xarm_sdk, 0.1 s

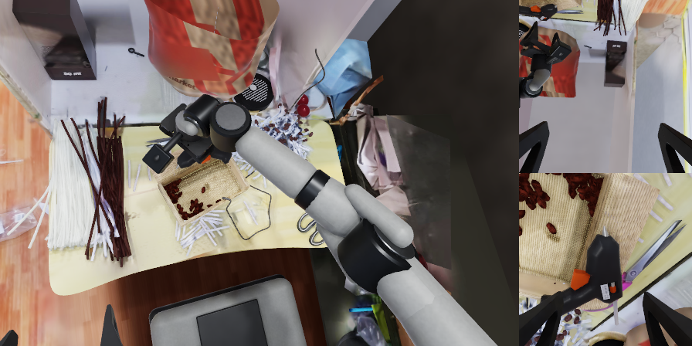R 564 54 135, 0 -1 -100, 81 59 -1, 67. L 277 249 408, 78 -2 -63, 1 100 -2, 89. Camera 307 123 806, 23 -30 -93, -24 -94 24
right.set_servo_cartesian([563.9, 53.7, 135.0, -179.6, 0.3, 126.3])
right.set_gripper_position(629)
left.set_servo_cartesian([276.6, 248.9, 407.7, -178.0, 51.1, -178.9])
left.set_gripper_position(842)

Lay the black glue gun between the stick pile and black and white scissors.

right.set_servo_cartesian([563.4, 54.8, 104.2, -179.7, 0.2, 125.6])
right.set_gripper_position(644)
left.set_servo_cartesian([275.7, 248.9, 404.7, -178.0, 51.1, -178.9])
